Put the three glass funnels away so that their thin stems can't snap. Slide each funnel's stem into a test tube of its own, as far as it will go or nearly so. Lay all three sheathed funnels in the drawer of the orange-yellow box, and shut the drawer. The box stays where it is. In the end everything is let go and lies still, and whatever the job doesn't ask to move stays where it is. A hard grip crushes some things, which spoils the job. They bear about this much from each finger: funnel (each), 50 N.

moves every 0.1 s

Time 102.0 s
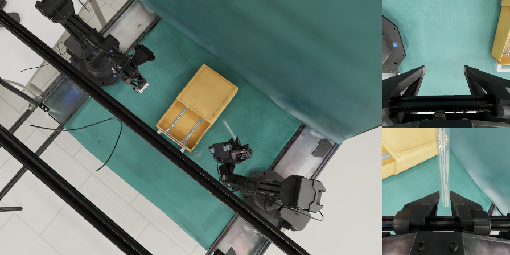C578 R539842315523548585585448506016 L432835371500600499576499435065

R480486492517507513490
R479487492517507514490
R479487492517506514490
R479487491517505514490
R479488491517504514490
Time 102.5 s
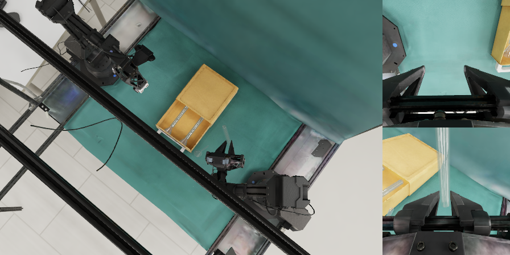C578 R531837311525531592594469485016 L432835371500600499576499435065

R479488491517504515490
R478488490517504515490
R478489490518503515490
R479490490518502515490
R479491491518501515490
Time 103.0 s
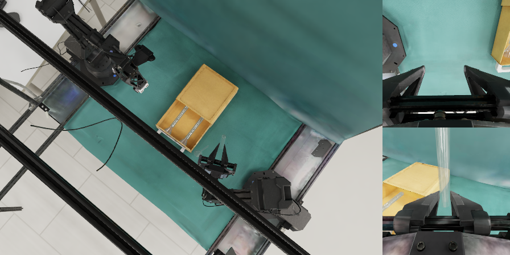C578 R523833307526513596597498474016 L432835371500600499576499435065

R481492492517500515490
R483494493516500514490
R486497496513500511490
R489499498511499509490
R491501501507499506490
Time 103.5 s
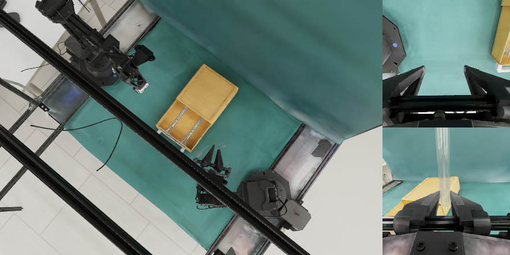C578 R518833305526499597595520475016 L432835371500600499576499435065

R491501503503499504490
R490501505501499503490
R493501504
R493501505
R493502505501500502490
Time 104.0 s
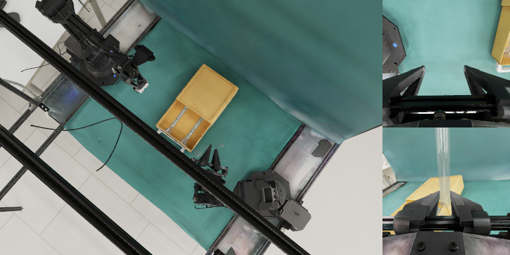C578 R515834306525499597594523476016 L432835371500600499576499435065

R495501505
R497500503
R497499502
R498499502
R498498502
R498499502
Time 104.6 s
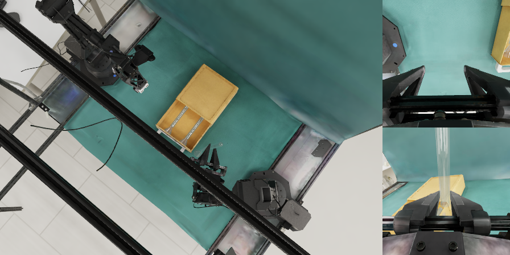C578 R514834306525499597594524476016 L432835371500600499576499435065

R499499502
hold
hold
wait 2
R499503496
R499506493
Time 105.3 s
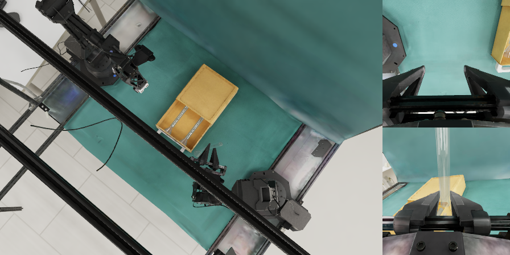C578 R514834307525498597594525476016 L432835371500600499576499435065

R500506493
R499504493
R500503494
R499503496
R499502498
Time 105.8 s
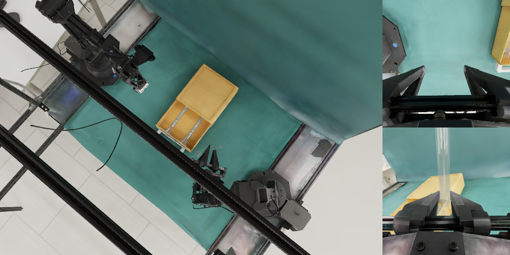C578 R514836305526498597594525476016 L432835371500600499576499435065

R497504500
R496505501
R495505501
R496505502
R498504502
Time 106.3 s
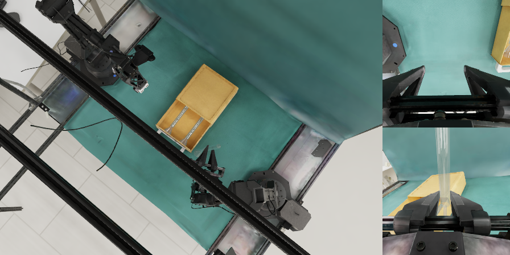C578 R512838306525498597594525476016 L432835371500600499576499435065

R499502502
hold
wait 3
R501502501
R501503502
R501504503
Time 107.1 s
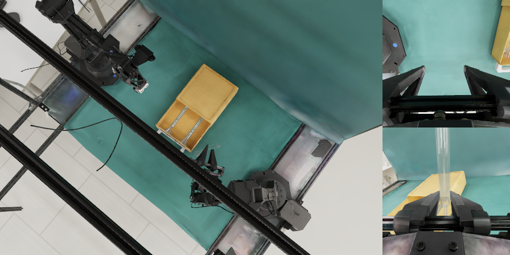C578 R512839306525498597594525476016 L432835371500600499576499435065

R500503503
R500503504
R500503503
R500504503
R500503503
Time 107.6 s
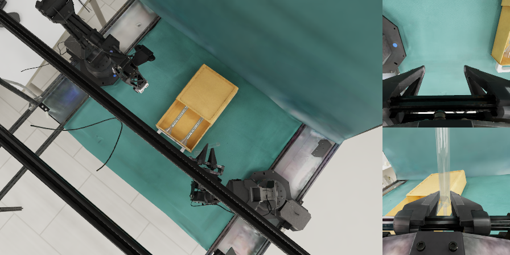C578 R512840308525498597594525476016 L432835371500600499576499435065

R499503503
R500503503
R500503503
R500504503
R500504503
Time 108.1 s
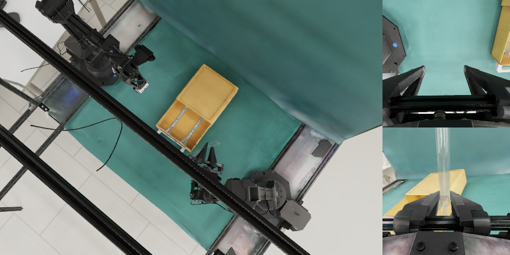C578 R512842309525498597594525476016 L432835371500600499576499435065

R499504503
R500502502
hold
hold
hold
R499503499499499501490
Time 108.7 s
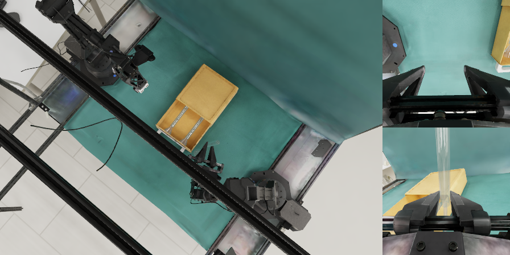C578 R512843310525499597594525476016 L432835371500600499576499435065

R497507498497498502490
R497511498494497502490
R496513498491497502490
R497513498488497502490
R498511498487496503490
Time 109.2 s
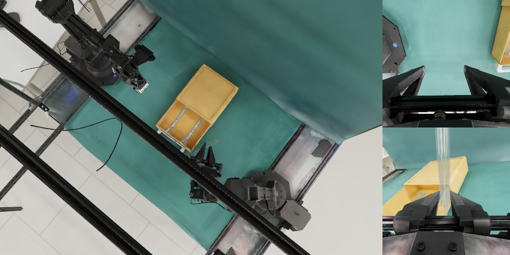C578 R510848310522511597594526476016 L432835371500600499576499435065

R501514501484497507490
R505519504481498509490
R507523503480500511490
R508526499479500512490
R507524492479500512490
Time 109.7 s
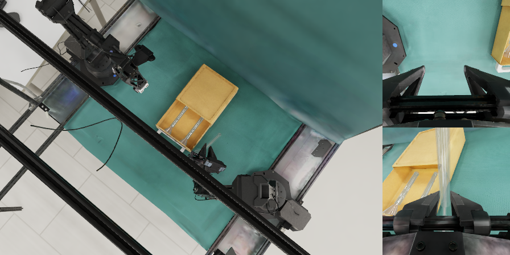C578 R511858310515541590590532470016 L432835371500600499576499435065

R507522489479500512490
R508518485480500513490
R510516483480500513490
R511513481479500513490
R512512480479500512490
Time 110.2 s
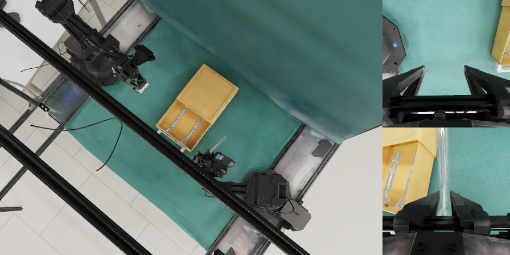C578 R513866303505569572582539458016 L432835371500600499576499435065

R513511479479500512490
R513511479479499511490
R513510479479499512490
R513510479479499512490
R511511480481499511490
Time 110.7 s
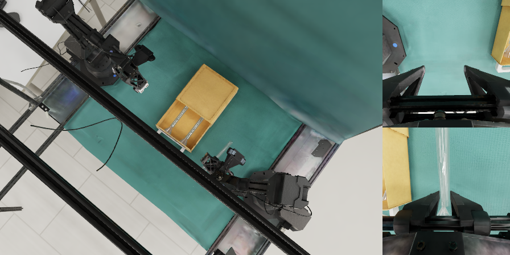C578 R518870294490587548574539446016 L432835371500600499576499435065

R509510482482500511490
R506499488488500507490
R503487494495500503490
R498473499494499502490
R492464503490498503490
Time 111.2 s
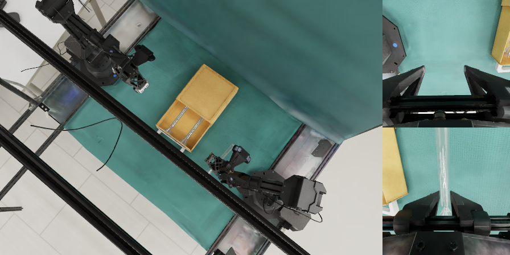C578 R519865291483593533574535442016 L432835371500600499576499435065

R482455512485499506490
R475452517481499508490
R468453522479499510490
R464457524478498510490
R463466525480498509490
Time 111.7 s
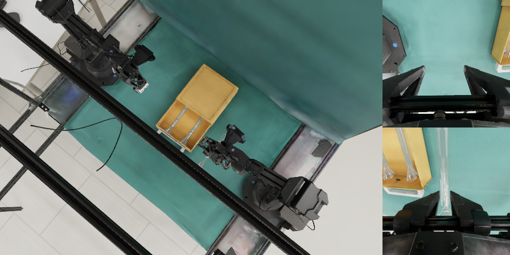C578 R509847299474596505574523437016 L432835371500600499576499435065

R464472524482498509490
R470478520486498507490
R471481521486497507490
R468481523485496507490
R474484521488497506490
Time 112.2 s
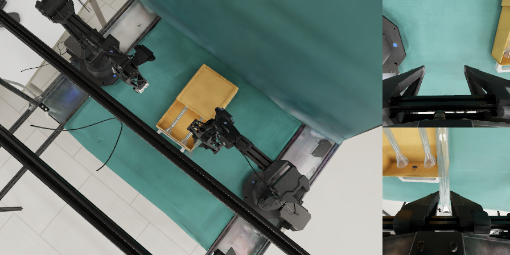C578 R498839308467592480575513435016 L432835371500600499576499435065

R472485521487497507490
R469485523485497508490
R474487519488498507490
R477488518489498507490
R476489517489497507490
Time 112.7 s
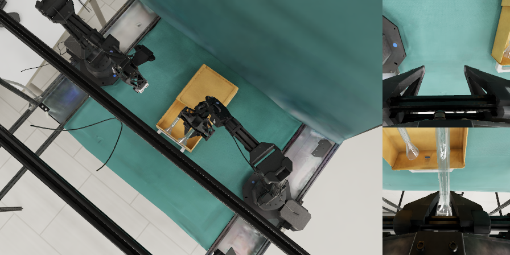C578 R488836316462584461576504435016 L432835371500600499576499435065

R477489516490497507490
R483490512493498506490
R486491510493498506490
R486492509493498507490
R487492509493498506490
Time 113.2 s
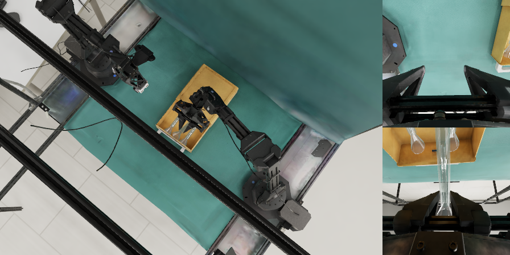C578 R483836321460575448578498437016 L432835371500600499576499435065

R488492508494498506490
R489491507496499506490
R490493506496499506490
R490495506495499506490
R491496505495499505490
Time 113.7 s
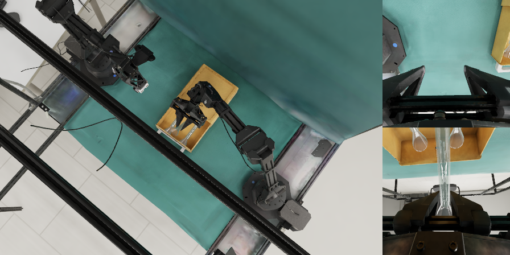C578 R480837323458568440579495439016 L432835371500600499576499435065

R493493503498499505490
R494491502500500504490
R495490502501500504490
R495491502501500504490
R495490502501500504490
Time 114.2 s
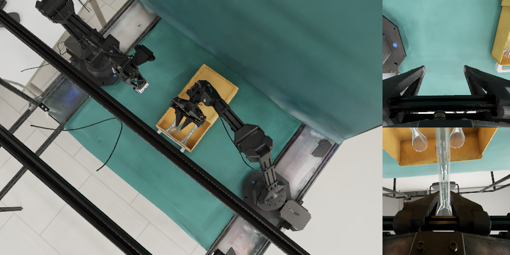C578 R480837324458566438580494440016 L432835371500600499576499435065

R495490502502500504490
R497492501502500503490
R498494500
R498495501
R499495500
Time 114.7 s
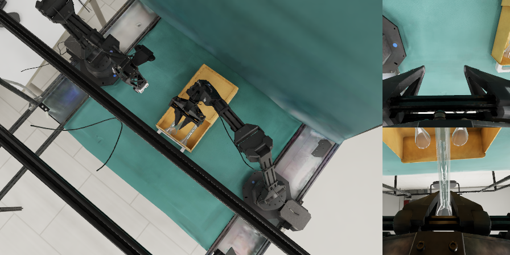C578 R479836324457566439580496440016 L432835371500600499576499435065

R500495500
R500496500
R500497500
hold
hold
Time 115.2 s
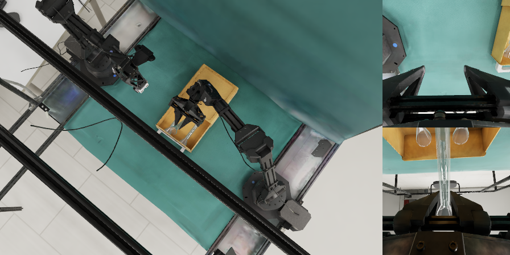C578 R479835324456566439580497440016 L432835371500600499576499435065

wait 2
R499514499503500497490
R499528498507500494490
R501539499511500491490
R503544498513499488490
R507544503514498487490
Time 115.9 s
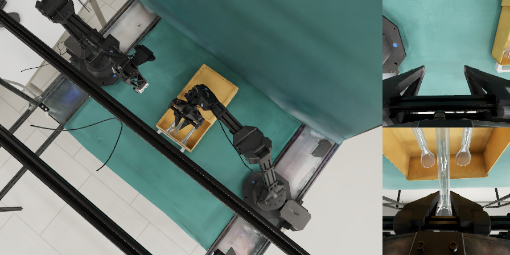C578 R479847326462578451579499439016 L432835371500600499576499435065

R511544508515498486490
R510532505510499490490
R510532505510500489490
R511535505512500487490
R508529502509500489490
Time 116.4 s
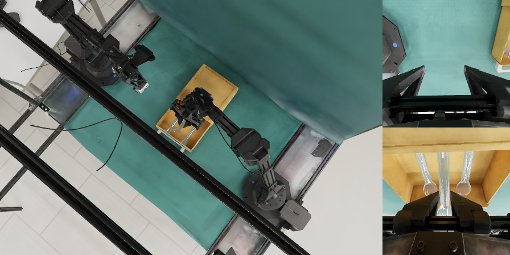C578 R482858331474591468579501439016 L432835371500600499576499435065

R505529497510499488490
R504530495510499487490
R502527493509499489490
R500523491508499490490
R501523491507499491490
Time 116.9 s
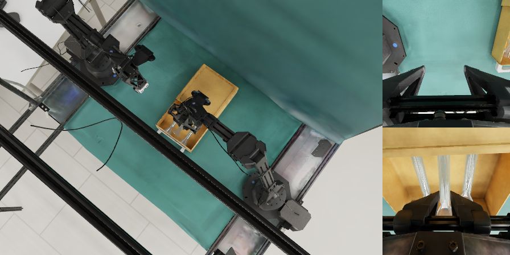C578 R482865331486598483579500439016 L432835371500600499576499435065

R502521491506499492490
R502520491505499492490
R503517492502499494490
R503516492502499494490
R503518492503500493490
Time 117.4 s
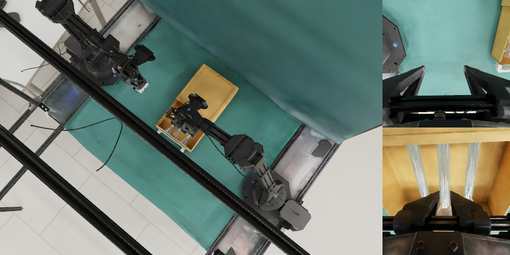C578 R481868329491599490579501439016 L432835371500600499576499435065

R502519491504500493490
R502518491502499494490
R504516493500499495490
R505515494499499495490
R505514494499499496490
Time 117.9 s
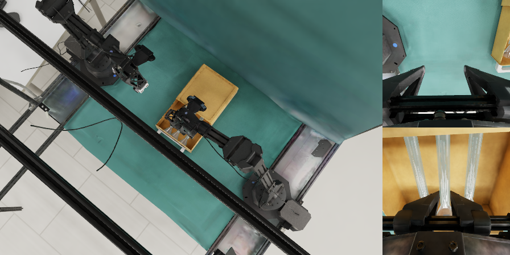C578 R481869329494600494579501439016 L432835371500600499576499435065

R505515494499499496490
R505514494499500496490
R504511495499500497490
R502507496
R501503498
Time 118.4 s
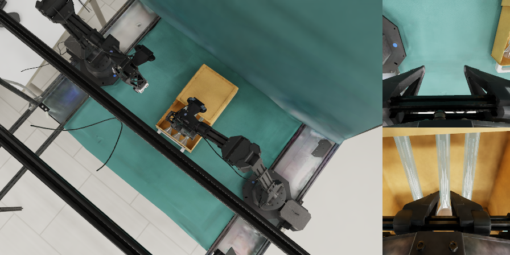C578 R482872328497600493579498439016 L432835371500600499576499435065

R500502499
hold
hold
R500500499500500500514
R500500499500500500511
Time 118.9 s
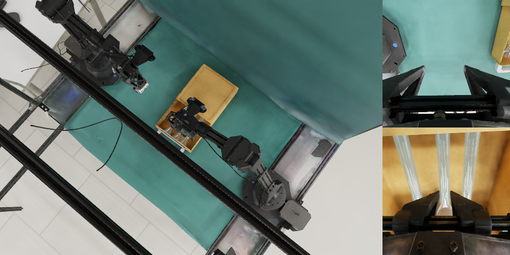C578 R482872327498600493579498439022 L432835371500600499576499435065

R500500499500500500508
hold
R501500502
R501500502
R501500502
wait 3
R501493501
R501486501
R500473501
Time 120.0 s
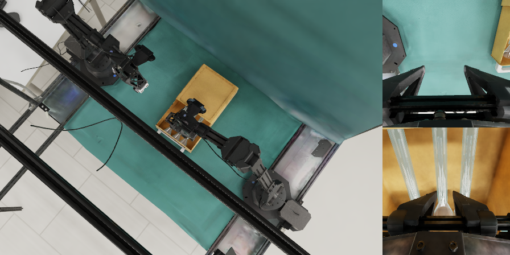C578 R482872326499600492580496440026 L432835371500600499576499435065

R498461502
R495449503503500502500
R494444503504500502500
R486451492504499501500
R478459481504499501500
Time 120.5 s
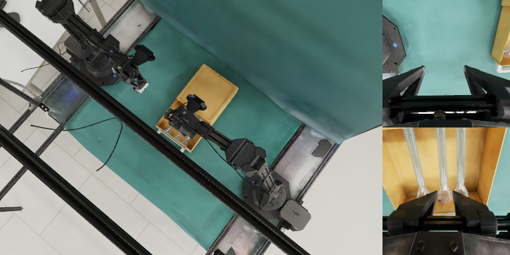C578 R481857325501600493578495438026 L432835371500600499576499435065

R479472482503498501500
R477483479504498502500
R477490478504499502500
R476500476504499501500
R474509474504498501500
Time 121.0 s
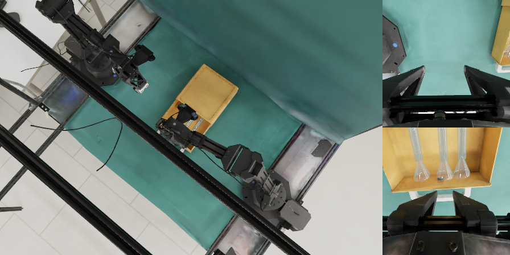C578 R473855315502600496579496438026 L432835371500600499576499435065

R480520480503498501500
R486528487
R495526495
R501521500
R506511507
